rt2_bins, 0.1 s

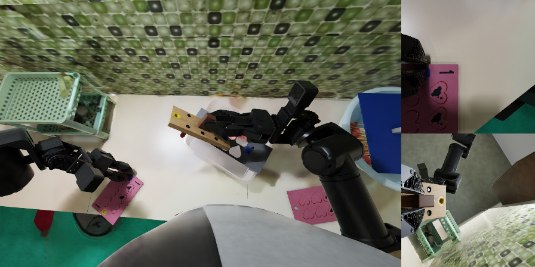R 276 55 236, 0 99 17, 87 8 -49, 18. L 123 357 17, -22 -35 -91, -85 53 0, 8. Camera 144 44 607, 26 8 -96, 6 -100 -6

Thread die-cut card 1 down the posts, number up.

0 128 128 128 128 128 128 255 127 126 128 127 128 124 255
